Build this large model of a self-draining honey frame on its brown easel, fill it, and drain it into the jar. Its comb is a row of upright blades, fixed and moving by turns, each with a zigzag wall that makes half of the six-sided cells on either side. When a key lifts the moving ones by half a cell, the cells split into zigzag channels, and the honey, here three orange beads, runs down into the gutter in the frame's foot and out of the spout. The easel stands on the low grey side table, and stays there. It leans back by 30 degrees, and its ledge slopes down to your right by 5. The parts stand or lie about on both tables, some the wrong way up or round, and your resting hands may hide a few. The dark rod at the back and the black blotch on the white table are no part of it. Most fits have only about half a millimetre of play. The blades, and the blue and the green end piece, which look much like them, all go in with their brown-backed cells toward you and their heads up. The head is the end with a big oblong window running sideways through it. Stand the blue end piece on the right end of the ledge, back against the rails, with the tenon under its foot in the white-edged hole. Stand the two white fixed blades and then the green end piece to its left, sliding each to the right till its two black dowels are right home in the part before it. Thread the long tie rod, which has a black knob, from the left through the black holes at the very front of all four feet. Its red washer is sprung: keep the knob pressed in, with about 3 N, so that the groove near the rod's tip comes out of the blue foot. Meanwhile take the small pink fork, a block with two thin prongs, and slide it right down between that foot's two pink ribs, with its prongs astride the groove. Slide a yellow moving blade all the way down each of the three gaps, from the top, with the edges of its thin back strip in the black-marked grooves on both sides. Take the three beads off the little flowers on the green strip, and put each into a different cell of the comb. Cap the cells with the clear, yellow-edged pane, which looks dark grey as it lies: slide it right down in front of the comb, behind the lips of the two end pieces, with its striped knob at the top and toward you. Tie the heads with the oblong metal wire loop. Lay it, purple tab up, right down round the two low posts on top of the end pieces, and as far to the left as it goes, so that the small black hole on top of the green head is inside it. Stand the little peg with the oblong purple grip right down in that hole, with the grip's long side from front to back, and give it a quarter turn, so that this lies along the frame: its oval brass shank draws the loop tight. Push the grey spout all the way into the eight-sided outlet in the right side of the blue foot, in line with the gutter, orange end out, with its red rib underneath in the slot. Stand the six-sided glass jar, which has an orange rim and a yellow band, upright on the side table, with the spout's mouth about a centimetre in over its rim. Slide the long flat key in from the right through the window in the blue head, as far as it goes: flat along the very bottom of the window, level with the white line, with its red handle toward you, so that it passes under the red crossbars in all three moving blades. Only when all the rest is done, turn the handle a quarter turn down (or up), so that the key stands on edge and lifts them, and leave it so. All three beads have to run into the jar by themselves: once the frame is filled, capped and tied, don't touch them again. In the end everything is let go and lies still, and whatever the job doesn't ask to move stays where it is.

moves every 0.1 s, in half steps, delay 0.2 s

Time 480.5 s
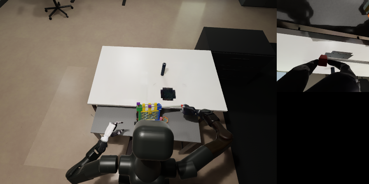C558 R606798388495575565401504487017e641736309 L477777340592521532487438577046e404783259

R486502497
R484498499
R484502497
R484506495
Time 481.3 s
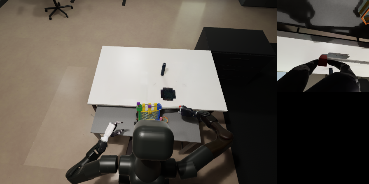C558 R602799386495575566401504488017e641735309 L477777340592521532487438577046e404783259

R496504498
R496502500
hold
hold
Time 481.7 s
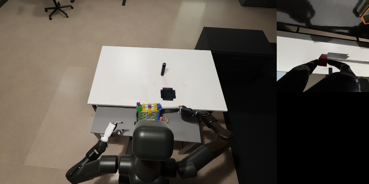C558 R602799386495575566401504487017e641735309 L477777340592521532487438577046e404783259

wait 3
R494498498498500498490
R490496495498498496490
R494500494
R492498497
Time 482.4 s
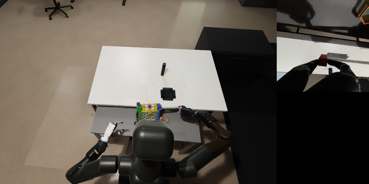C558 R600799386495576565401504488017e640735309 L477777340592521532487438577046e404783259

R490500497
R486500495
R490500497
R488500495
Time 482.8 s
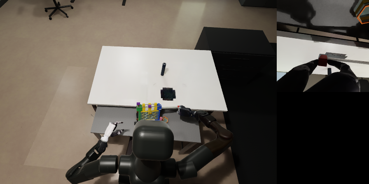C558 R598799386495576565401505488017e640735309 L477777340592521532487438577046e404783259

R486500495
R488500495
R488500495
R486500495e497490508
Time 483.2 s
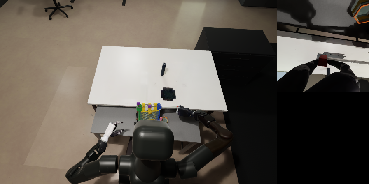C558 R596799386495576565401505488017e640734310 L477777340592521532487438577046e404783259

R486500495e495488508
R484498497
R484498497
R488500495
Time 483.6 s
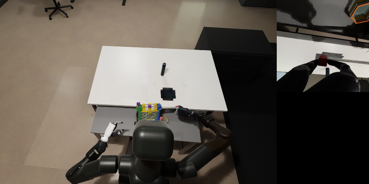C558 R594798386496576565401505488017e640733311 L477777340592521532487438577046e404783259

R486502495
R484502495498498502490
R486502495
R486500495
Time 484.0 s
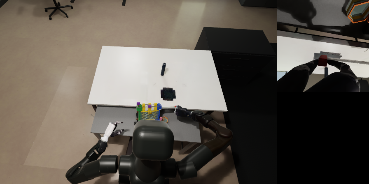C558 R591798385495576565401505487017e639733311 L477777340592521532487438577046e404783259

R485500493
R486500495
R486500495
R482500495
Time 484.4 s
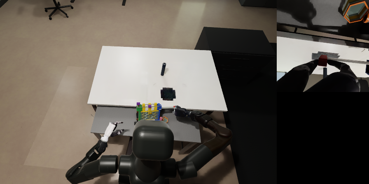C558 R590798385495576565401504488017e639733312 L477777340592521532487438577046e404783259

R482500495
R476498494
R500500500500500500490
R500500500
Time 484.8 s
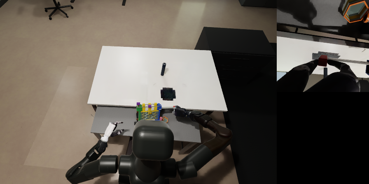C558 R589798385497576565401505489017e639733312 L477777340592521532487438577046e404783259

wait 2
R494502496498494502490
R492506495498490504490
R488502497498492504490
R488498497
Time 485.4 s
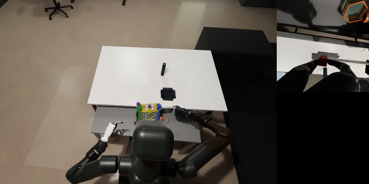C558 R589798385494576565401504487017e639733312 L477777340592521532487438577046e404783259

R484494497
R488496497500498500490
R486498495
R484498495
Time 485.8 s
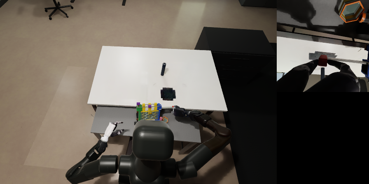C558 R586798385493576564401503485017e638734313 L477777340592521532487438577046e404783259

R486498495
R484498495
R484498497
R486498497
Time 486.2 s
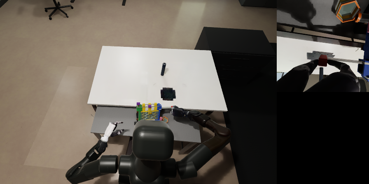C558 R584798385493576565401503485017e638734313 L477777340592521532487438577046e404783259

R486496497
R484496495
R486498495
R486498495
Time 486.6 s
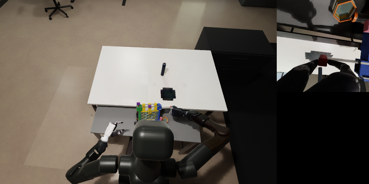C558 R582798384493576564401503485017e637734314 L477777340592521532487438577046e404783259

R484498497500500502490
R486498497
R484498495
R484498495
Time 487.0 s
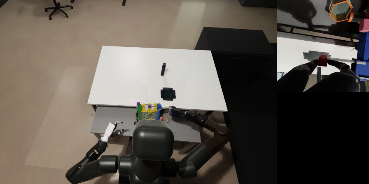C558 R579798384493576564401503485017e637734315 L477777340592521532487438577046e404783259

R486498497
R486498497
R484496497
R486496497
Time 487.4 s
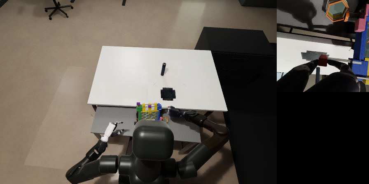C558 R577798384493576564401503485017e636734315 L477777340592521532487438577046e404783259

R482496497
R482498497
R486498497
R486498495
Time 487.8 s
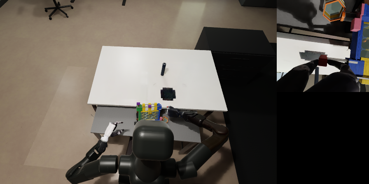C558 R574797383493576564401503486017e636734316 L477777340592521532487438577046e404783259

R484496497
R484496497
R484496497
R486496497
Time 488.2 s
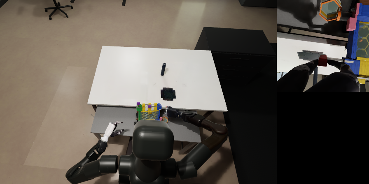C558 R571797383493576564401503485017e635735317 L477777340592521532487438577046e404783259

R488496497
R486498497
R484498497
R486496497
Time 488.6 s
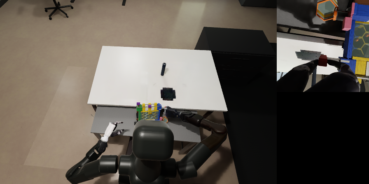C558 R569797383493576565401503486017e634735318 L477777340592521532487438577046e404783259

R488496497
R486496497
R488498497
R486498497
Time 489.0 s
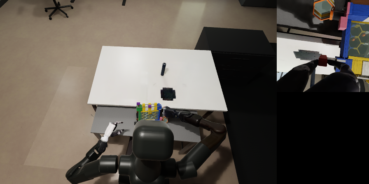C558 R567797383493576564401503486017e633735319 L477777340592521532487438577046e404783259

R484496497
R486496497
R486498497500500502490
R486496497
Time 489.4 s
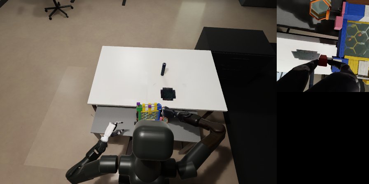C558 R564796382493576565401503485017e632735320 L477777340592521532487438577046e404783259

R488498497e495494508
R486498497
R480496497
R478496497
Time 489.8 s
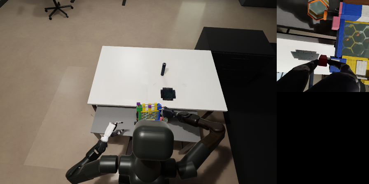C558 R564796382493576564401503487017e632735321 L477777340592521532487438577046e404783259

R480496497
R488498497
R494498498
R494498498
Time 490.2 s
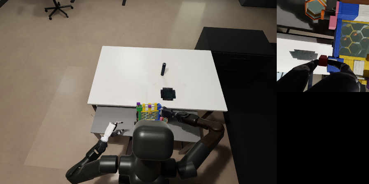C558 R562796382493576564401503487017e631735321 L477777340592521532487438577046e404783259

R494498496
R494498498
R494498498
R494498498
R494498496
R492498495
R492496495
R492498497
R492498497
R492498497
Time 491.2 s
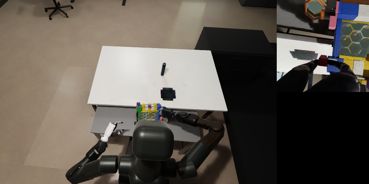C558 R562796382494576565401503487017e631735322 L477777340592521532487438577046e404783259

R492498497
R492498497
R492498497
R492498497
R498502498500500500490
R502504498
R502504498
R500502500500500500524
R500500500500500500524
R500500500500500500513
R506500502500500500505
R508500501
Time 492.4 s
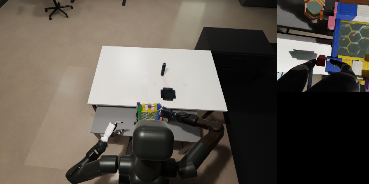C558 R561796382493576564401503486029e631735322 L477777340592521532487438577046e404783259

R506500502
hold
hold
hold
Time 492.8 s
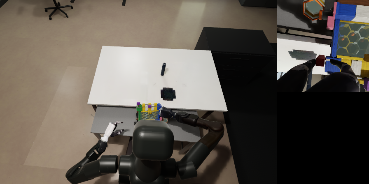C558 R561796382493576564401502486030e631735322 L477777340592521532487438577046e404783259

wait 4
R502482500
R504464502
R506460502496504502500
R504464504492508507500
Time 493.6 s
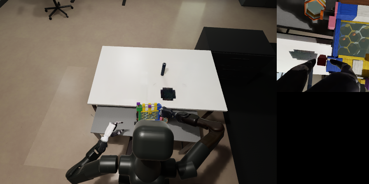C558 R562794381493577564401503486030e631734321 L477777340592521532487438577047e404783259

R506478504485514511500
R506488506479518515500
R508494505475520516467
R506496506473522516467
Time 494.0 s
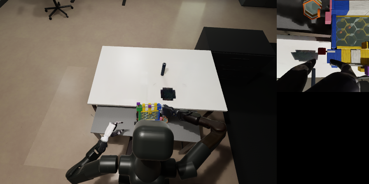C558 R562790382491583555400493495030e632731321 L477777340592521532487438577047e404783259

R504498506475520516495
R500500504475518518500
R500502502473520518500e494490506
R502502502473520518500e493488509
